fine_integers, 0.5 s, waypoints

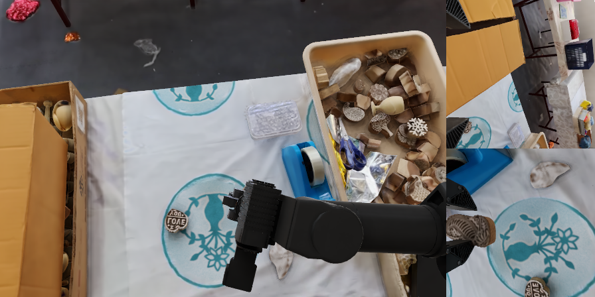R 369 -50 177, 28 -5 -96, 31 95 4, 41. L 269 430 451, 75 -33 -57, -40 -92 0, 108. Camera 207 10 949, 35 -3 -94, -7 -100 0
36916,-5003,17655,4538,28170,-131,4051,26888,43039,45094,25741,-5434,13423,10800

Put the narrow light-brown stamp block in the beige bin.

46591,-20046,18986,12429,25517,-788,2654,26888,43039,45094,25741,-5434,13423,10800
